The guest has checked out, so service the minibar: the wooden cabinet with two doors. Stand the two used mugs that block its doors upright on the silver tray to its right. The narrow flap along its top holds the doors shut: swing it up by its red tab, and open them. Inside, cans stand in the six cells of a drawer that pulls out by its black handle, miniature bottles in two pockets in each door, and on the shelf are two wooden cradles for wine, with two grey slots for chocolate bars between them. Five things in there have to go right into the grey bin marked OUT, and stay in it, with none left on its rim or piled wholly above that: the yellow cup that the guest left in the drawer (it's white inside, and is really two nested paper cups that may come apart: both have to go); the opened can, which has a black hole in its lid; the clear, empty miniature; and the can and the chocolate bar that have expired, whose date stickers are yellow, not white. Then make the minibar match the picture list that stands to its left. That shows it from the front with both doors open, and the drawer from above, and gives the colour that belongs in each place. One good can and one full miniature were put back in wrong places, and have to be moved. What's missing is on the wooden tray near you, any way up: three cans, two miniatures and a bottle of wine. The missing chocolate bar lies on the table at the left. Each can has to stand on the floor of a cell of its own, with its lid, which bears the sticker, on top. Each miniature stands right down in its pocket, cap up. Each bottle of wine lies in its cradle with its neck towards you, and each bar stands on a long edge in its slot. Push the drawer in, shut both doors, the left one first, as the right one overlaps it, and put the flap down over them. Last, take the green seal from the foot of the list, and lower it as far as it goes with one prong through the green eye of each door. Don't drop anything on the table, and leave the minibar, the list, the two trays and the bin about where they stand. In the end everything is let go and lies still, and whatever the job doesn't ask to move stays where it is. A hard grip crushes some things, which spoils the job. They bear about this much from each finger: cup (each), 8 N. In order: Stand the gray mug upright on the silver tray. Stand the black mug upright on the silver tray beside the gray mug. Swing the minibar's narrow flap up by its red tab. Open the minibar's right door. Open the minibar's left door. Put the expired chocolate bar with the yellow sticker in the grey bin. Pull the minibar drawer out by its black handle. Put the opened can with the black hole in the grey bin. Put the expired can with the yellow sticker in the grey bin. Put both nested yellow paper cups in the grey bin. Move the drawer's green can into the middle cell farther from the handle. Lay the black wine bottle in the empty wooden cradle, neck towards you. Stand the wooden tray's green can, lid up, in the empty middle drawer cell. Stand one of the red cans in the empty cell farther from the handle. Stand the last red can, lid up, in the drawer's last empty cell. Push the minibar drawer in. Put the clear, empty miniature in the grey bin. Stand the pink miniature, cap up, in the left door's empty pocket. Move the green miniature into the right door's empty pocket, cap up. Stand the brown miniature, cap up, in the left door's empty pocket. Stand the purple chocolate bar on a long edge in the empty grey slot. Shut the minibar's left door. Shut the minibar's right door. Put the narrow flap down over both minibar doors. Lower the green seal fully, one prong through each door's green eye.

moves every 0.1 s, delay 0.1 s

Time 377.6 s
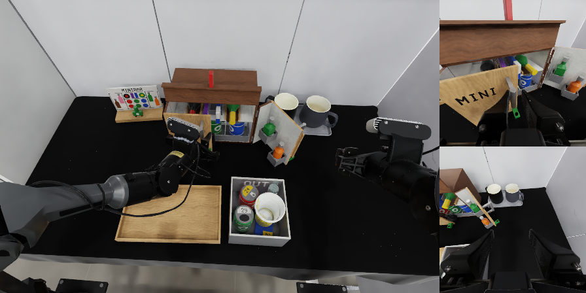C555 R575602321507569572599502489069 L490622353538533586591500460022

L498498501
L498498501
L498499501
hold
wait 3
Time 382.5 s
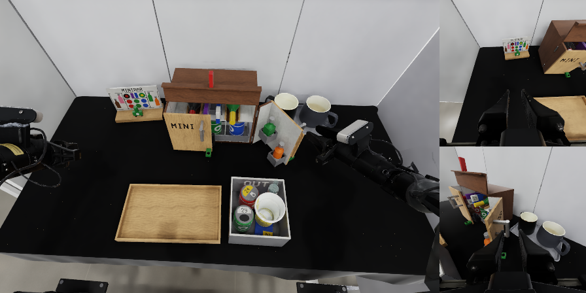C555 R563618352444525579580494559027 L415602326503571570600500496022

R496505495498496504500
R498503496499498503500
R500502498
hold
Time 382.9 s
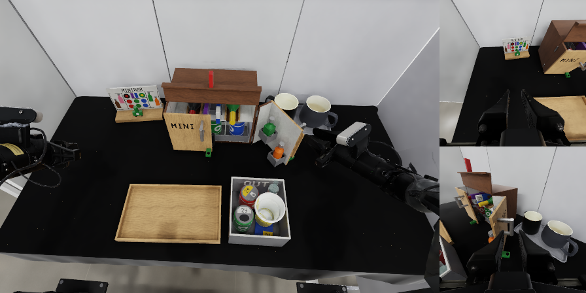C555 R561620351440525576578497563027 L415602326503571570600500496022

hold
hold
hold
hold
hold
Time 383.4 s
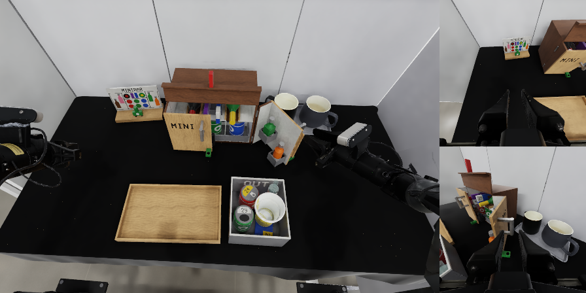C555 R561620350439525576578498563027 L415602327503572570600500496022

hold
hold
R495501506
R491502511
R489502514
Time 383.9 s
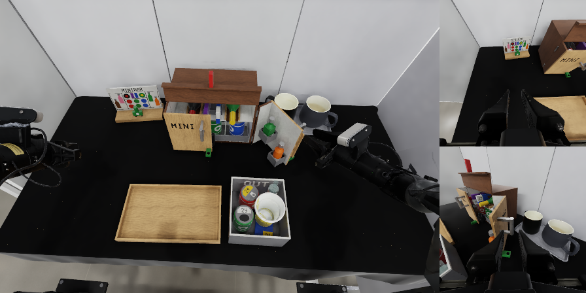C555 R561621351439525575578499563027 L415602327503572570600500496022

R492500514
R495499513
R496499513
R495499512
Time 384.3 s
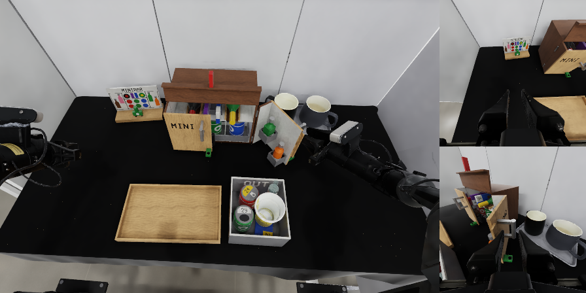C555 R558622353438525575577501563027 L415602327503572570600500496022

R495499512
R495499512502500498500
R496499512
R498498510
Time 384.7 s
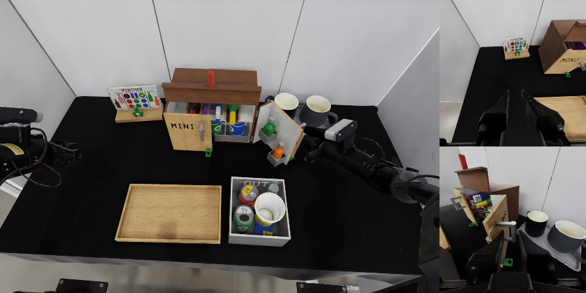C555 R556623355438525575577501563027 L415602327503572570600500496022

R499497507
R500497506502500498495
R500496505502500498495
R500496505502500498495
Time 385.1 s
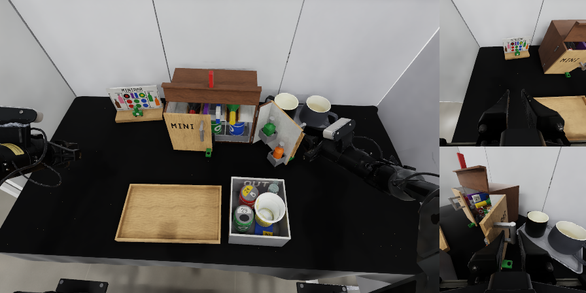C555 R555623357438525574577501564024 L415602327503572570600500496022

R500496505502500498495
R500497504501500499495
R500499502501501499495
R500500501500501500495
